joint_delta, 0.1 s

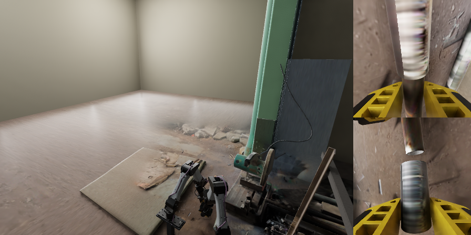R joints 43 116 43 6 -7 41, 253 60 62, 22 36 -91, 10 -93 -34, 35. L joints -4 135 71 -18 26 -22, 391 99 32, 10 -45 -89, 26 -85 46, 25. Camera -830 -450 1262, 77 55 -31, 58 -81 0

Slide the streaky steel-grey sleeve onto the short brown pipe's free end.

R486504520476492483485 L500500500500500500487
